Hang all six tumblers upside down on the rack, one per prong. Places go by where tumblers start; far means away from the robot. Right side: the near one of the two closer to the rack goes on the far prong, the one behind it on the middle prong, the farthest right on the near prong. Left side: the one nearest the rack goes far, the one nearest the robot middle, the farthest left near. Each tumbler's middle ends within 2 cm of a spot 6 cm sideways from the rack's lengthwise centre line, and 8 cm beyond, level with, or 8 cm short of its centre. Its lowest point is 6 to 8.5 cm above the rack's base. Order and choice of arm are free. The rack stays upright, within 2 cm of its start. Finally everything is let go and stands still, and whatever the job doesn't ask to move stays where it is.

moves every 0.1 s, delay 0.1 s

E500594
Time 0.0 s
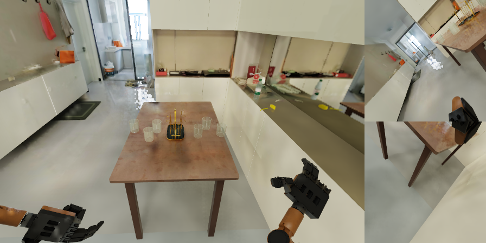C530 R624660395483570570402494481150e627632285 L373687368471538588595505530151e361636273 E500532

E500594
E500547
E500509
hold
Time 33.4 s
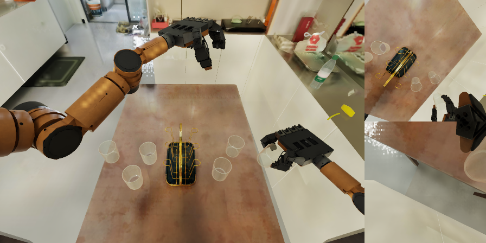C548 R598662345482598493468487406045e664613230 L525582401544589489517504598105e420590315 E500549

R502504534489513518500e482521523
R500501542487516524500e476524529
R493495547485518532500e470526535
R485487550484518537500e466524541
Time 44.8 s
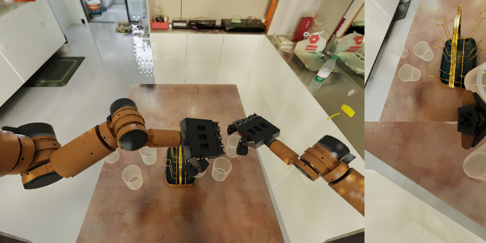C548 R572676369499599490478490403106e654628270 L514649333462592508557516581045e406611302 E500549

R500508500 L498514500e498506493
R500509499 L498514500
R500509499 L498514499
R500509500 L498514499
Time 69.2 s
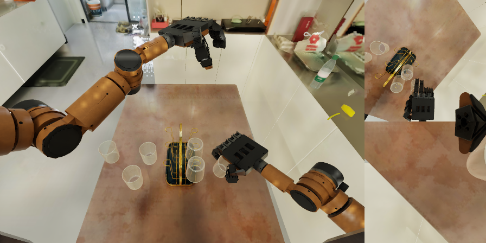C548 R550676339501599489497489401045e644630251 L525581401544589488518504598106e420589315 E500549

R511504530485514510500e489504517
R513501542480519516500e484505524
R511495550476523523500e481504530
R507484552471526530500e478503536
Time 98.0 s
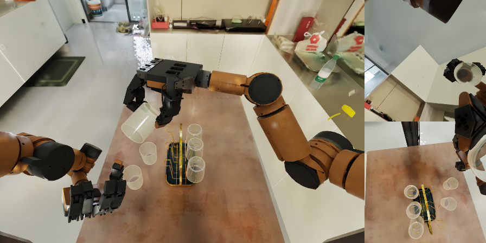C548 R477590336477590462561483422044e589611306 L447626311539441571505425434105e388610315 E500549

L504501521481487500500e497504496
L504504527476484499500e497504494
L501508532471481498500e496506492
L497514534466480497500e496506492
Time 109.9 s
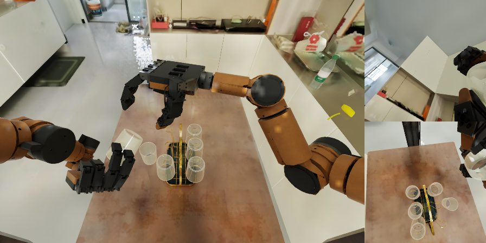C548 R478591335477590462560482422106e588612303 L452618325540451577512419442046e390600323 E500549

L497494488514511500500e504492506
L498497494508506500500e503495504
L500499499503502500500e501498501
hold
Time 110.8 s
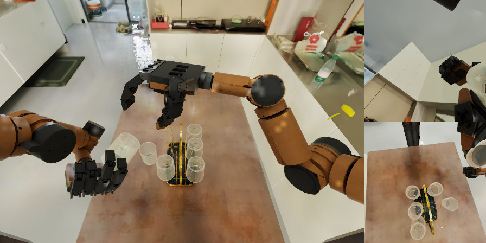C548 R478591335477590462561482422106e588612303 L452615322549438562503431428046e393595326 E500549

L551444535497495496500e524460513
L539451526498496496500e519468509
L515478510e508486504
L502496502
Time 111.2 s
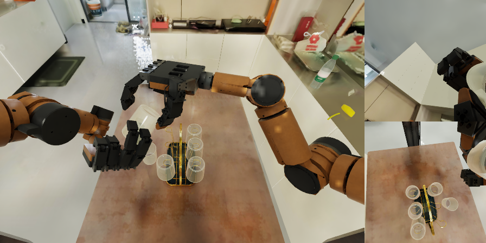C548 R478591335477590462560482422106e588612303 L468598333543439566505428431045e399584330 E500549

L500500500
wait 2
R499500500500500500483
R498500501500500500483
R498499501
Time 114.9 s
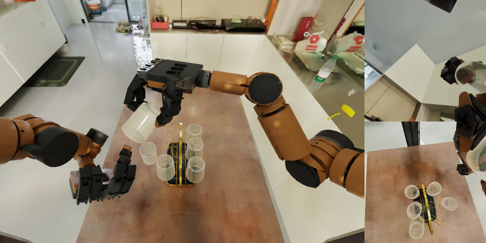C548 R477591336477590462561482422044e590610307 L454617318543438566504428430106e394599323 E500549

hold
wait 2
R498512504503500496500e499499500
R496543514510501485500e493495501
R500573525517502472500e487491501
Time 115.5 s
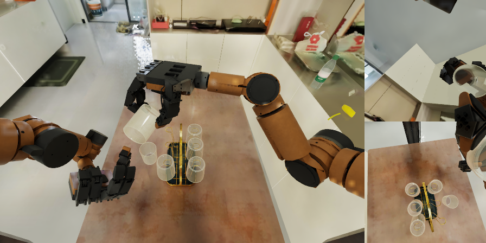C548 R476596339483593467559482421044e589610307 L454617318543439566504428431106e394599323 E500549

R510584533522500465500e484488502
R520577535523498464500e484487502
R526559531519498468500e486489501
R519531519512499480500e491493500
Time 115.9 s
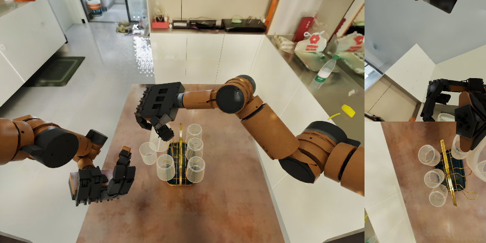C548 R483631353534594499549482415044e583605308 L454617318543439566504428431106e394599323 E500549

R506510506504500493500e497498500
hold
hold
hold
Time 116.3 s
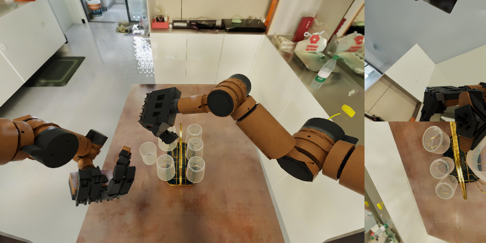C548 R486636357545589506548482414044e581604308 L454617318543439566504428431106e394599323 E500549

hold
R500503500501499500500
R499507500
R499511499
R499513499500500498500
R499514500
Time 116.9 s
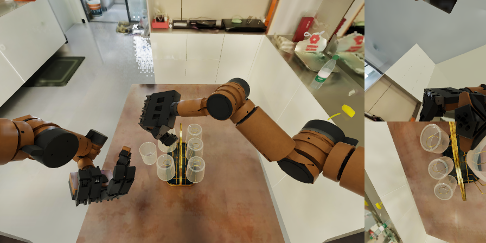C548 R486639357545589507548482414044e581605307 L454617318543439566504428431106e394599323 E500549

R499513500500500498500
R500514499
R499513500500499498500
R499514500
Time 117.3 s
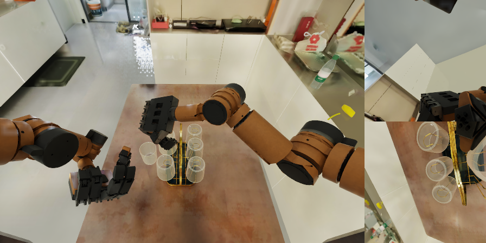C548 R485645357548587508548481414044e581605306 L454617318543439566504428431106e394599323 E500549

R499508500
R501509499
R502513499
R502514500
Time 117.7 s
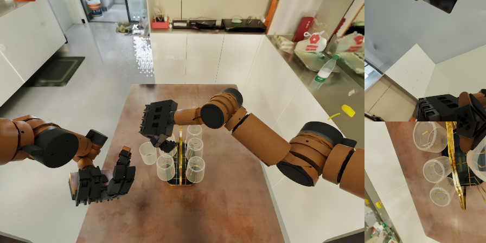C548 R485650356548587508548481415044e581606305 L454617318543439566504428431106e394599323 E500549

R502514500
R502514500
R502514500
R502514499
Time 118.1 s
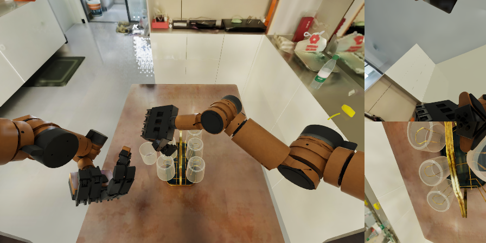C548 R486656357548587508548481415044e582608304 L454617318543439566504428431106e394599323 E500549

R502509499
R501506500
R501508501
R501505500500501499540
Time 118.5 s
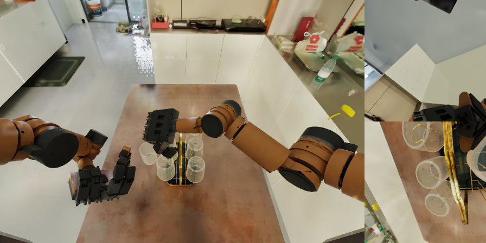C548 R486660357548587508548481415044e583609303 L454617318543439566504428431106e394599323 E500549

R501501499500501499540
R500500500500500500516
R500500500500500500505
hold
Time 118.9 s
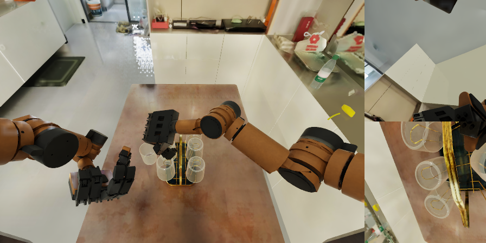C548 R487661356549587507547480414086e583609303 L454617318543439566504428431106e394599323 E500549

hold
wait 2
R500494500
R500488500
R500486501
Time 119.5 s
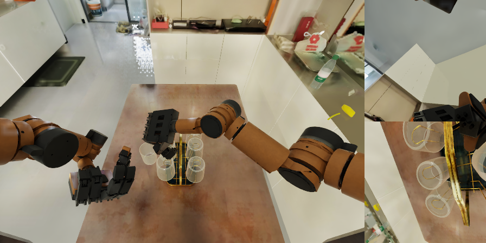C548 R487659356549587507547480414087e582609303 L454617318543439566504428431106e394599323 E500549

R500486501
R500492501
R499492501500500500519
R500488500500500500519
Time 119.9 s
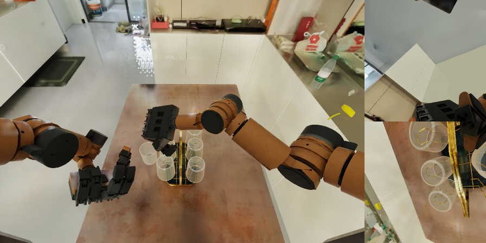C548 R487654356549587507547480414094e582608304 L454617318543439566504428431106e394599323 E500549

R500486500500500500505
R500486501
R500491501
R500497500
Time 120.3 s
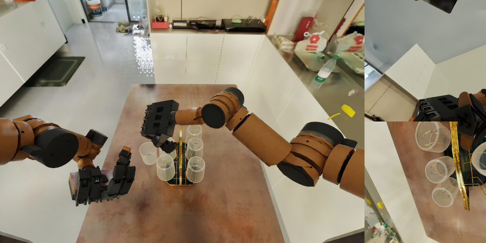C548 R487649356550587507547480414106e581606305 L454617318543439566504428431106e394599323 E500549

hold
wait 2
R493491494497500506500e502502499
R479464479489502519500e506506498
R471431466480503531500e509508497
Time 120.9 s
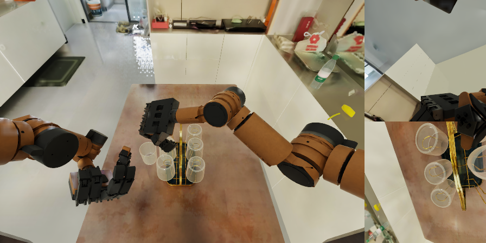C548 R484644353541591502549480415106e582607305 L454617318543439566504428431106e394599323 E500549

R475402462476502539500e511510496
R491392467477501539500e513511495
R507405476482500532500e511509496
R510439486490499520500e507506497
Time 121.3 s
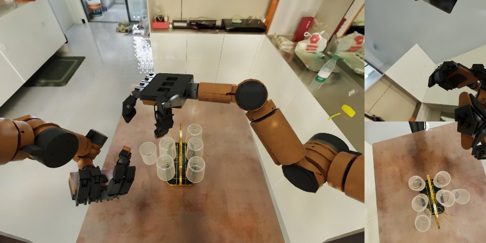C548 R476602338488594468558481421106e586611303 L454617318543439566504428431106e394599323 E500549

R505479496497500507500e502502499
R501497500
hold
hold
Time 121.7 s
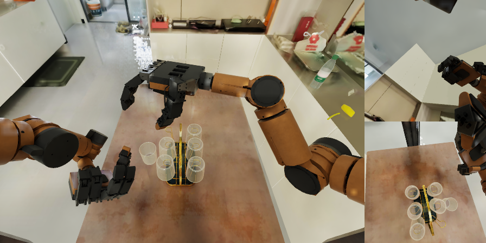C548 R478591335477589462561483422106e588612302 L454617318543439566504428431106e394599323 E500549

hold
L502501503499499501500e499500501
L506504514495495504500e497498502
L511509529490489508500e494495505
L513513544485484511500e492492507
L511518557480480513500e490489509
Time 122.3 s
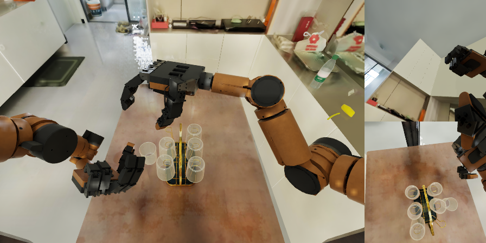C548 R478591335477589462561483422106e588612302 L458620327540451578519421441106e392597324 E500549

L506525566474477513500e488487510
L499531570468476512500e487486510
L490537569463476510500e485484511
L482542564459475506500e484483510
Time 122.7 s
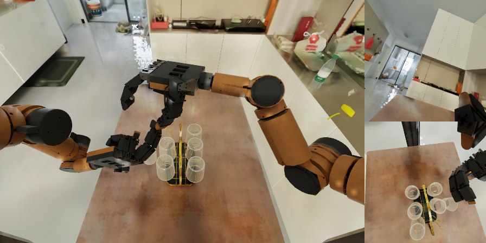C548 R478591335477589462561483422106e588612303 L459633357513499599548413493106e387591329 E500549

L477545550456476502500e485483509
L477545532454477497500e485482509
L483542514454479494500e485482507
L490536497455482490500e486482507
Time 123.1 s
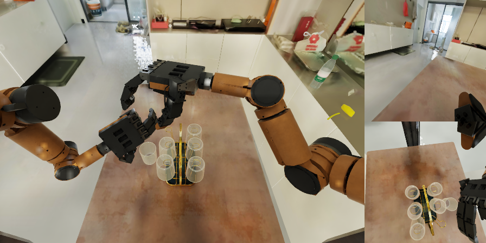C548 R478591335477589462561483422106e588612303 L450655375481565573538436567106e380584333 E500549

L499526484459484487500e487484505
L506517474463486487500e488486504
L512509470467489487500e490486504
L514502474474492489500e492488503
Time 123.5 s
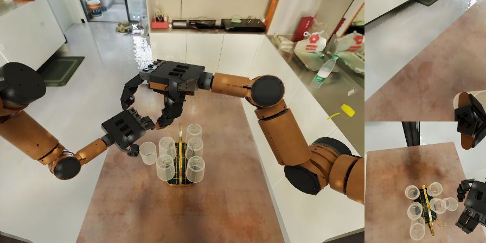C548 R478591335477589462561483422106e588612303 L451666366487598515510486599106e374577335 E500549

L512498479481495492500e494491502
L508497488489497495500e496495501
L503498497497499498500e499499500
hold
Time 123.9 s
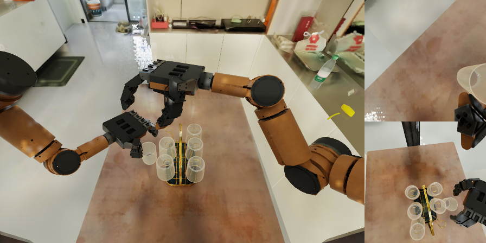C548 R478591335477589462561483422106e588612303 L455666359498599490503510599106e372574336 E500549

hold
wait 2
L500505497
L500511495
L500510495
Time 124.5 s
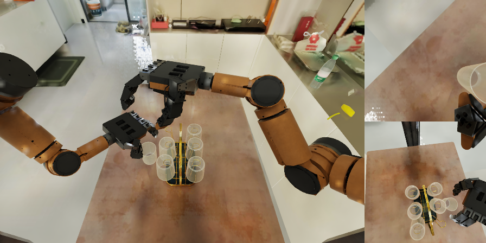C548 R478591335477589462561483422106e588612303 L455667358498599490503510599106e372575335 E500549

L500510498e493515494
L500513500e492517493
L499514500
L500514499
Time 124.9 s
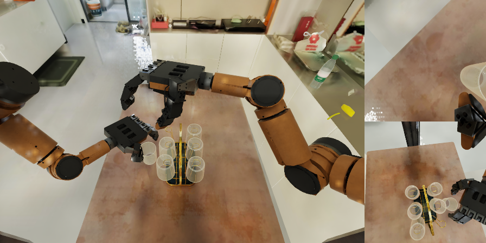C548 R478591335477589462561483422106e588612303 L455672358498599490503510599106e371581333 E500549

L500511499
L500510499
L500513500
L500514500e498513494
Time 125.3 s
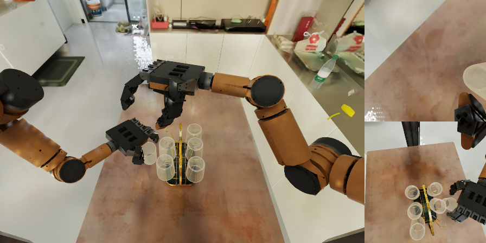C548 R478591335477589462561483422106e588612303 L455677358498599490503510599106e372584332 E500549

L500512499e498512494
L499510500
L502508502500500500485
L503507504500500501485
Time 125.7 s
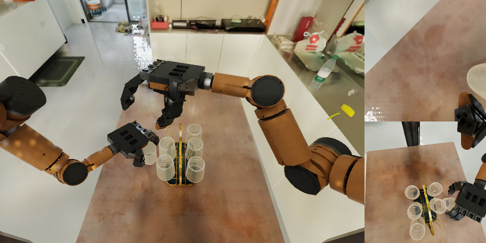C548 R478591335477589462561483422106e588612303 L455682358498599490503510599098e372588330 E500549

L503506503
L502503501500500500460
L500501500500500500460
L500500500500500500483
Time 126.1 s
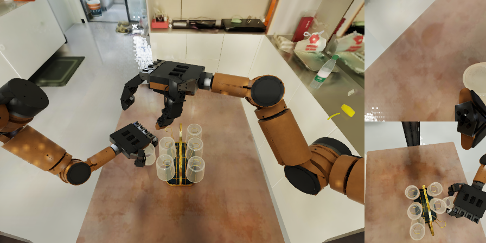C548 R478591335477589462561483422106e588612303 L456684359497599490503510599056e373589329 E500549

L500500500500500500493
hold
hold
hold
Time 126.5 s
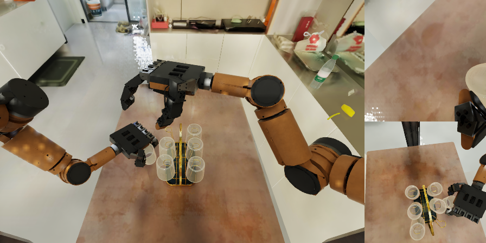C548 R478591335477589462561483422106e588612303 L456684359497599490503510599045e373589329 E500549

hold
L500494500
L500488500
L500488501
L500488501
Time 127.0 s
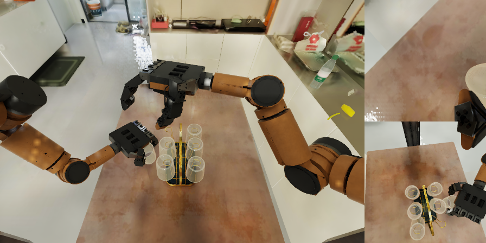C548 R478591335477589462561483422106e588612303 L456681359497599490503510599045e372587330 E500549

L500486500
L500488500
L501494501
hold
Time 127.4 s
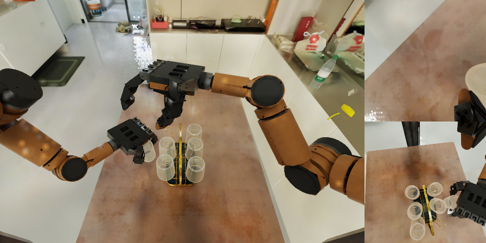C548 R478591335477589462561483422106e588612303 L456677359497599490503510599045e371584332 E500549

Le497503498
Le496503498
hold
hold
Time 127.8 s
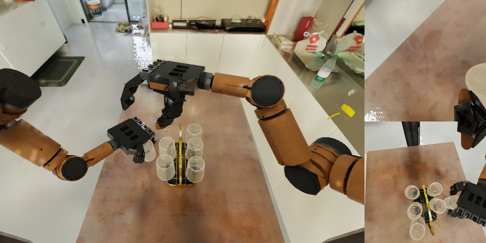C548 R478591335477589462561483422106e588612303 L456676359497599490503510599045e370585331 E500549

hold
hold
hold
L497501503503501501500e500502499
L489501513512504506500e502503499
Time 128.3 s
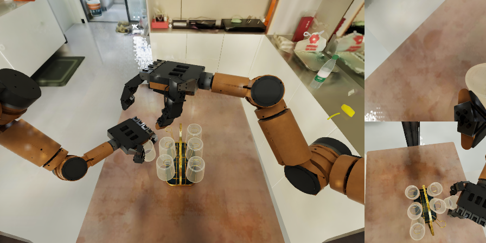C548 R478591335477589462561483422106e588612303 L456676359497600491503509600045e371585331 E500549

L482498524524507511500e506504499
L481489530534511515500e509506498
L484476529542515517500e511507498
L495460521549519515500e514508498
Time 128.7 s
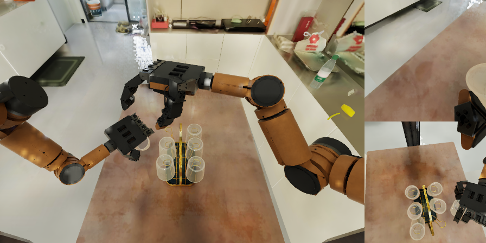C548 R478591335477589462561483422106e588612303 L448672371480591536519468593045e373587331 E500549

L508447505553523512500e516509497
L519438483555526507500e517509496
L524434458554529501500e518509496
L521438437550531495500e519508496
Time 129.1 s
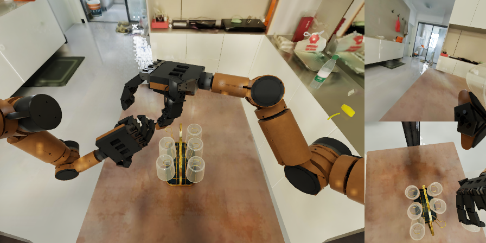C548 R478591335477589462561483422106e588612303 L453645369495527596551418526045e380591329 E500549

L512445424545532490500e519508495
L501455420538532487500e518506495
L490466427530530486500e516505495
L484476442522525487500e513504496
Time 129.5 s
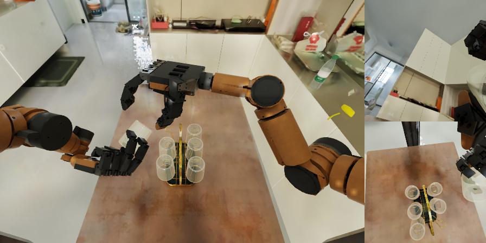C548 R478591335477589462561483422106e588612303 L456622336539459583529420447045e388594328 E500549

L484484459514519490500e510503497
L490492477507511495500e506501499
L497498492502504499500e502500500
hold
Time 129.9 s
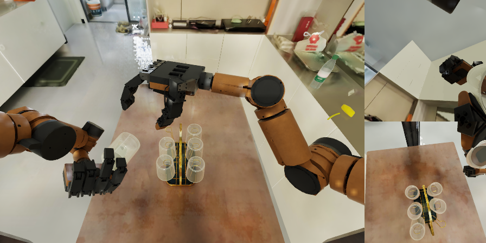C548 R478591335477589462561483422106e588612303 L451616321550440562504430429045e392595326 E500549

hold
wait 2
L511489509500498499500e505493503
L536464526498494496500e517475508
L551444535495493495500e524463510
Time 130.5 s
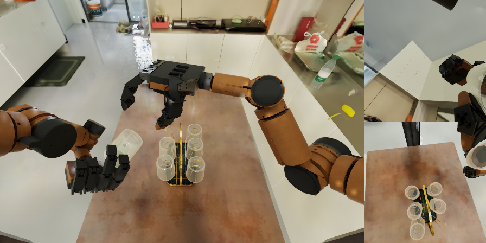C548 R478591335477589462561483422106e588612302 L455611324548440564505429430045e394592327 E500549

L539451526496496496500e519467508
L515478509499498497500e508487502
L503496501
hold
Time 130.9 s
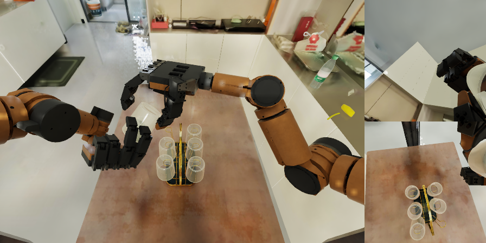C548 R478591335477589462561483422106e588612302 L468596333541441569505426433044e400582330 E500549

hold
hold
R499500500500500500483
R499500501500500500483
R498499501
